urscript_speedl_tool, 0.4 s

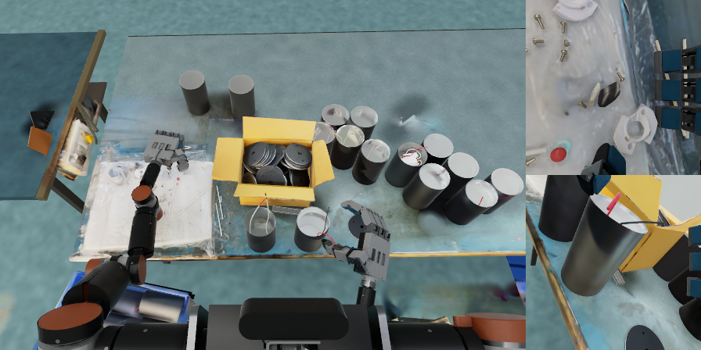R 205 1039 361, -65 66 39, -65 -21 -73, 110, tips -101 -43 147, -142 -172 142, -115 -192 138, -86 -207 137. L -359 1208 725, -8 99 -9, -39 5 92, 50, tips -100 62 138, -105 125 139, -78 140 137, -49 151 132. Camera 1232, -2 88 48, 100 2 0

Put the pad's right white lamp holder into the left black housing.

speedl(in_tool([0.000, 0.000, 0.000, 0.00, 0.00, 0.00]), a=5) # right
rq_move(53) # right
set_thumb([0.000, 0.000, 0.000]) # right
set_index([0.000, 0.000, 0.000]) # right
set_middle([0.000, 0.000, 0.000]) # right
set_ring([0.000, 0.000, 0.000]) # right
speedl(in_tool([0.001, 0.002, 0.001, 0.00, 0.00, 0.01]), a=5) # left
rq_move(161) # left
set_thumb([0.000, 0.000, 0.000]) # left
set_index([0.000, 0.000, 0.000]) # left
set_middle([0.000, 0.000, 0.000]) # left
set_ring([-0.001, 0.002, 0.001]) # left
